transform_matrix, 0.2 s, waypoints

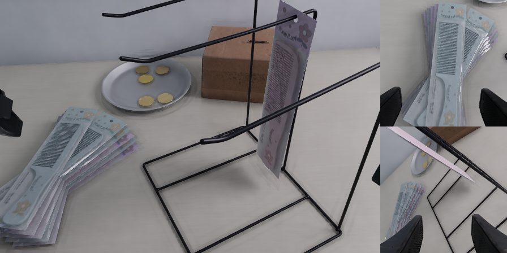R 170 -211 212, 76 41 -50, -6 -73 -69, 45. L 300 236 175, 49 -10 -86, -9 -99 7, 75. Camera 5 -34 450, 72 3 -69, 0 -100 -4
right matrix: 0.647 -0.056 0.761 0.170 -0.549 -0.726 0.413 -0.211 0.529 -0.685 -0.500 0.212; gripper: 0.045
left matrix: 0.867 -0.086 0.492 0.300 -0.041 -0.994 -0.101 0.236 0.497 0.068 -0.865 0.175; gripper: 0.075

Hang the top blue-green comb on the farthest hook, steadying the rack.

right matrix: 0.703 -0.124 0.701 0.170 -0.592 -0.648 0.480 -0.195 0.395 -0.752 -0.528 0.222
left matrix: 0.921 -0.095 0.378 0.329 -0.071 -0.995 -0.076 0.223 0.384 0.043 -0.922 0.150; gripper: 0.074
